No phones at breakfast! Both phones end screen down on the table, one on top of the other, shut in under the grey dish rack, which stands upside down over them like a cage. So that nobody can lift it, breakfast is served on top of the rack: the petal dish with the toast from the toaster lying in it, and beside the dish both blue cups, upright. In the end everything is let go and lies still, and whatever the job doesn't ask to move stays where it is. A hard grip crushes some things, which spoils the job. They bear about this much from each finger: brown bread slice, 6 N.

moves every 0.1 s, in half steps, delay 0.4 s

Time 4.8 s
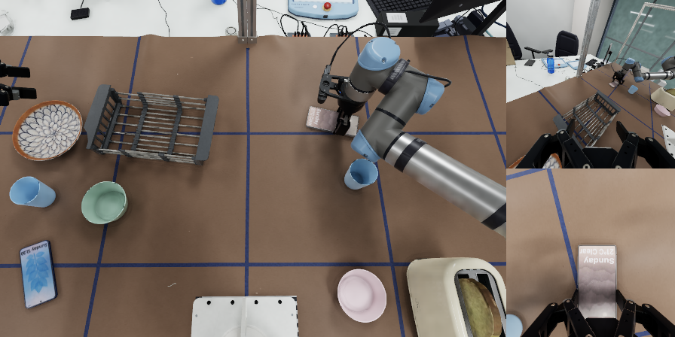C570 R571698363500600500525500597077 L391624347577555533554474420087

R370376464507492559490 L724476459537542456500
R343374456509492570490 L720478460537542456500
R325372448510490579490 L716478460536540458500
R314372444510490584490 L693480464532536461500
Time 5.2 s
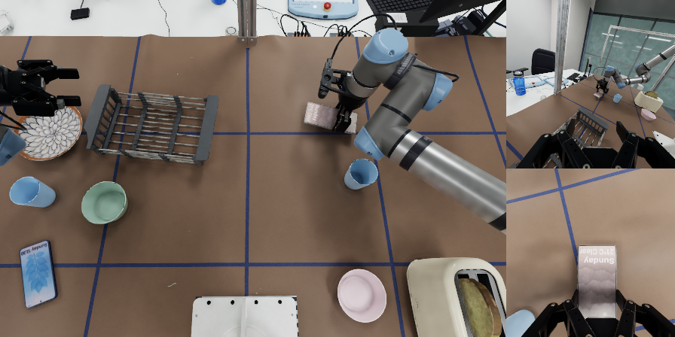C570 R567691362496600500524501597077 L415622343589538526536478410087

R309372440511488586490 L672482467528532466500
R306374435511488588490 L632486475521524474500
R306374435511488588490 L602488480516518481500
R305372434510486590490 L565492487510512487500
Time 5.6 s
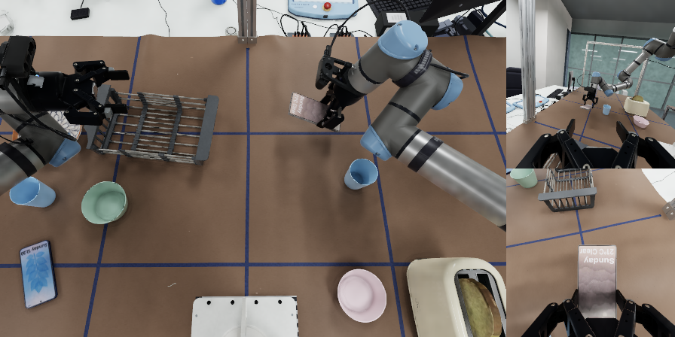C570 R548675358467594504520503598077 L444619338598515512514489402087

R306372435510486590490 L540496492506508491500
R306372437510488590490 L521498495504504495500
R306372437512488591490 L512498496
R309374438511488588490 L507498498
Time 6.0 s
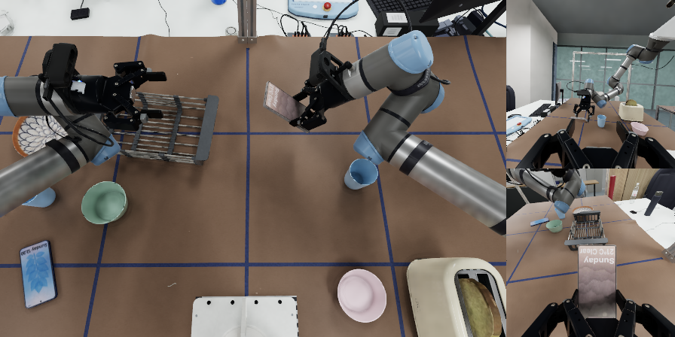C570 R524660351435576506515505599077 L462617335600503502502498400087

R314374438511488588490 L504498500
R333386443510490579490
R352398450509490570490
R386420462507492554490
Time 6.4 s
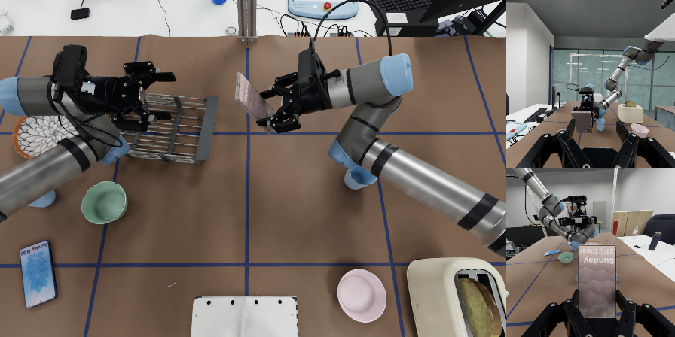C570 R501646344412547505508504600077 L465617334600500500500500400087

R413438470505494543490
R445458481502496527490
R466474487502498516490
R483486493501500509490
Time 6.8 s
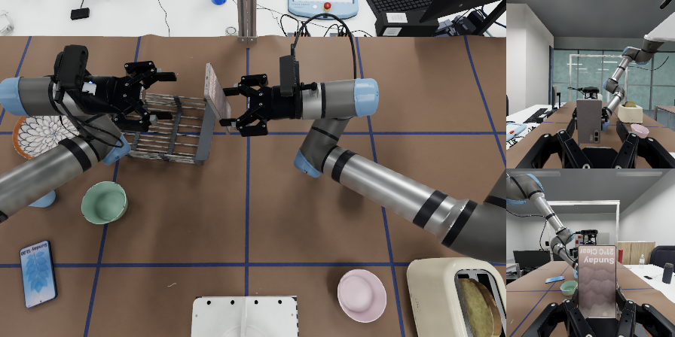C570 R480632337401515502502501600077 L466617334600500500500500400087

R491492496
R496496499
R497496501
hold
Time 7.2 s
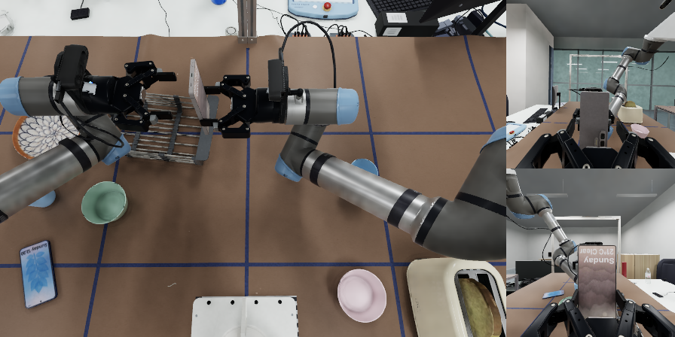C570 R472627334400501500500500600077 L466617334600500500500500400087

hold
hold
hold
hold
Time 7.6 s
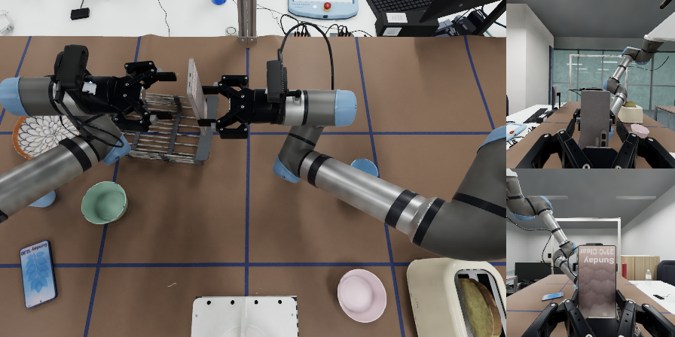C570 R471626334400500500500500600077 L466617334600500500500500400087

L504500500
L509500499
L522498498
L535498499
L550496498
L559496497
L558496499
L556498499
L543498500
L532500500
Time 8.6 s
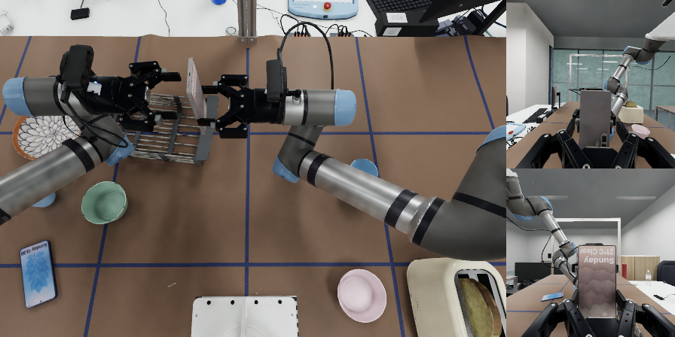C570 R471626334400500500500500600077 L469617334600500500500500400087

L522500500
L515500500
L509500499498502499460
L506500500498502499460
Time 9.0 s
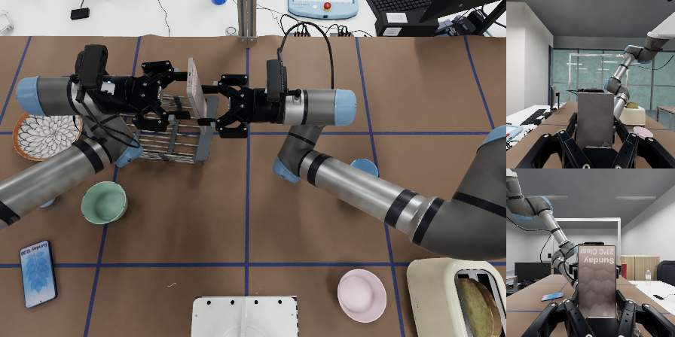C570 R471626334400500501501500600077 L475616334600500500500500400087

L504500500498500499460
hold
L502500501500500500460
L502500501500500500460
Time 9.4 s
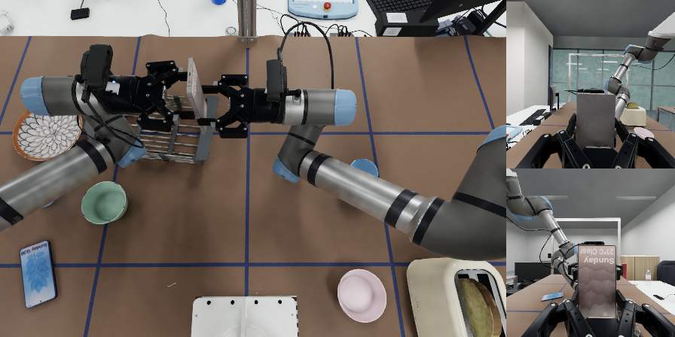C570 R471626334400500501501500600077 L477616334600500500500500400087

L500500500500500500460
R500500500500500500514 L500500500500500500460
R500500500500500500510
R509500499500500500510
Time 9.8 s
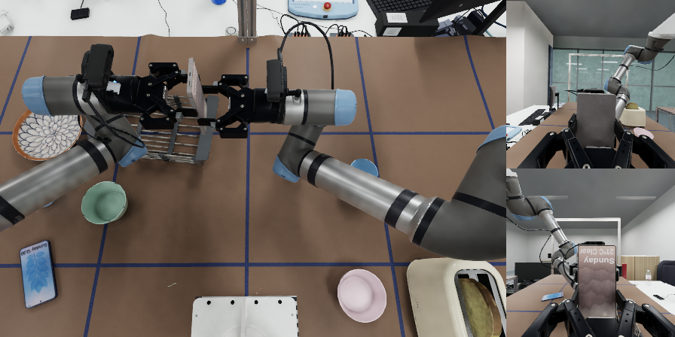C570 R471626334400500500500500600077 L477616334600500500500500400077

R515500500500500500510
R539500498496502499500 L496500500
R561500498491502496500 L489502500
R592500495478508491500 L488514502505496509490
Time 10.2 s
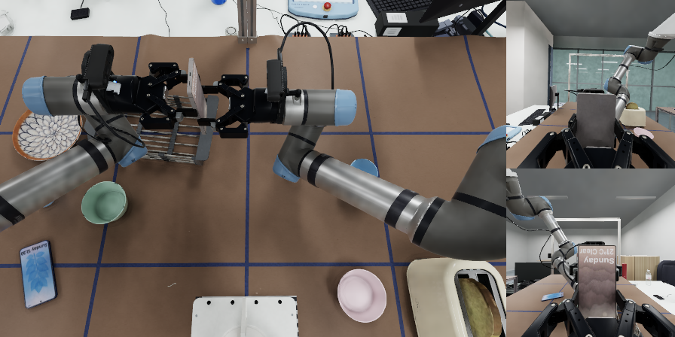C570 R471626334400500500500500600080 L477616334600500500500499400077

R620498491465514486500 L490528505511492515490
R644496488445522476500 L498556510519488533490
R664494483428530470500 L510580513527484547490
R675492481411536463500 L535612516536482568490
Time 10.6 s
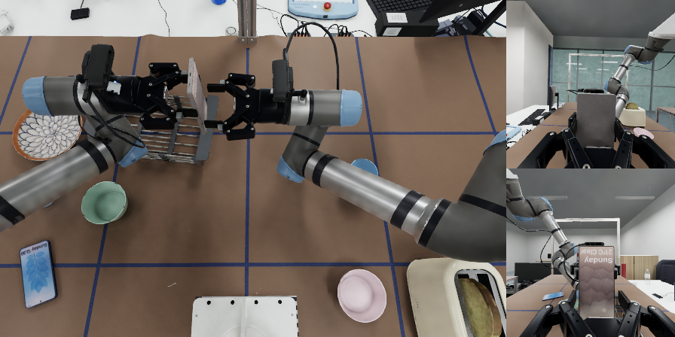C570 R475626334400500501501502600087 L477616334600500500500499400077

R682492475402542459500 L553636519542482583490
R687490473395544456500 L565652519546490597490
R688490471391546455500 L572660520546498606490
R688490469389548454500 L574662519542510611490
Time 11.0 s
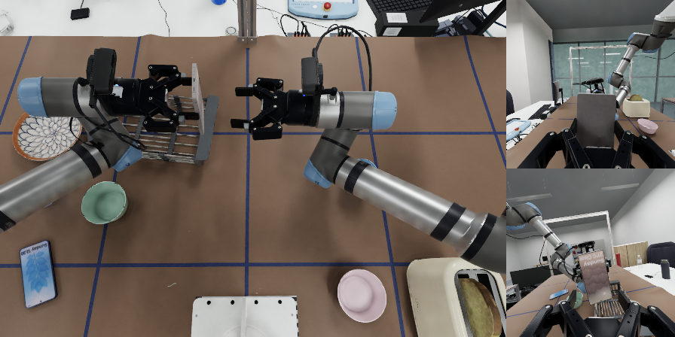C570 R488626333401508506508517598087 L477620335600508504503505400077

R689490467387548453500 L573662516539520614490
R687490468389548454500 L574658514530532615490
R683490467390546457500 L574654514523542616490
R664490470401542461500 L571648511513552615490
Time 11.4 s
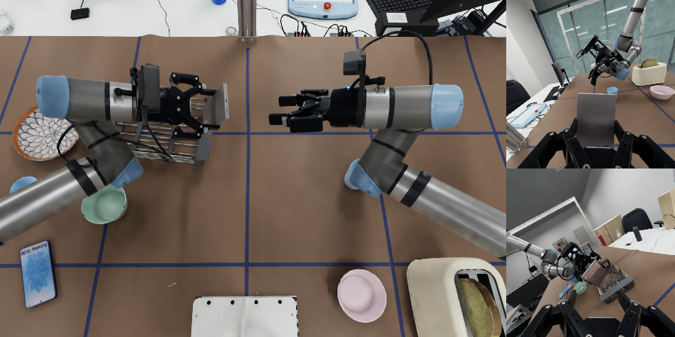C570 R513625330407533516532555577087 L486639338588545516504526404077

R647492472413538466500 L571644511505560612490
R614492478433530474500 L563640510497562602490
R586494482448522480500 L559636508489562593490
R556496490466514487500 L547628506487554577490
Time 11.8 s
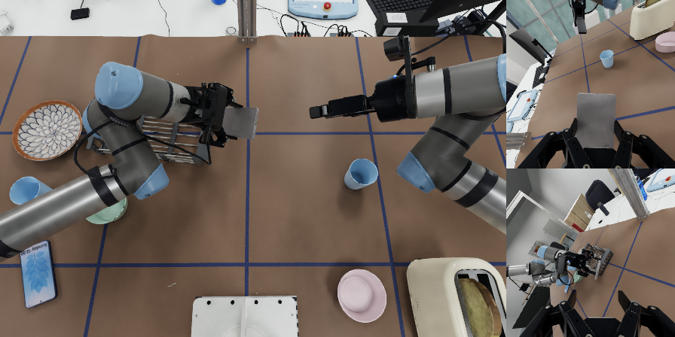C570 R535624327419557512557573538087 L495659341559579517479536409077

R533496493480508492500 L540622503487546561490
R517498496489504496500 L525610501488532542490
R508498497 L517600500491520529490
R505500498 L509580499494512515490
